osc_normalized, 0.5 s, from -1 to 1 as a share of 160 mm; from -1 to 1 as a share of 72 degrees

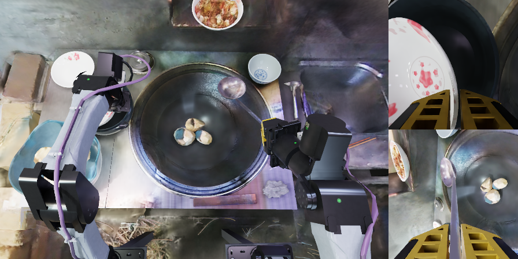R 335 -205 272, 73 18 -66, -65 -15 -75, 8. L 484 230 109, 30 22 -93, 0 -97 -23, 6. Camera 152 -11 789, 33 -3 -94, -2 -100 2

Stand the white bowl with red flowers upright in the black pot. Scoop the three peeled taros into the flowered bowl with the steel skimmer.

[0.000, 0.000, 0.000, 0.000, 0.000, 0.000, 1.00, -0.002, 0.013, -0.029, 0.002, 0.001, -0.003, 1.00]
